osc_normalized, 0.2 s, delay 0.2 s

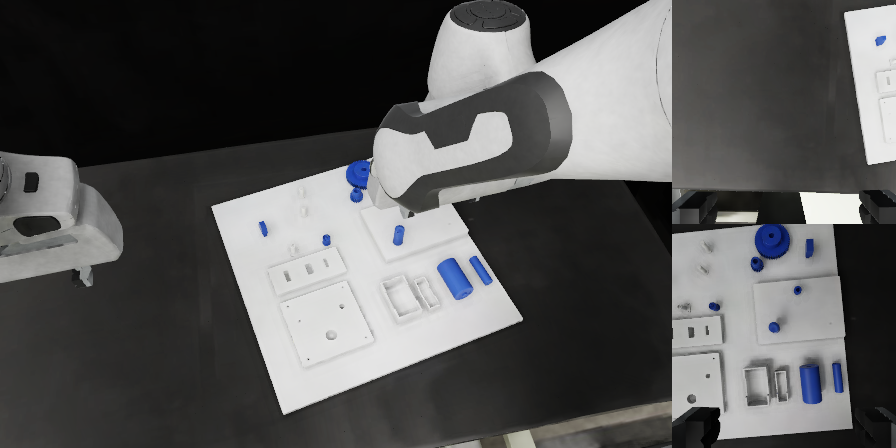R 420 -217 198, 1 0 -100, 9 -100 0, 78. L 328 249 298, -1 -2 -100, 2 -100 2, 78. Camera -8 16 796, 57 -12 -81, -21 -98 0

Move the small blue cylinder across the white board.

[0.083, 0.028, -0.134, 0.003, -0.006, 0.016, -1.00, 0.000, 0.000, 0.000, 0.000, 0.000, 0.000, -1.00]
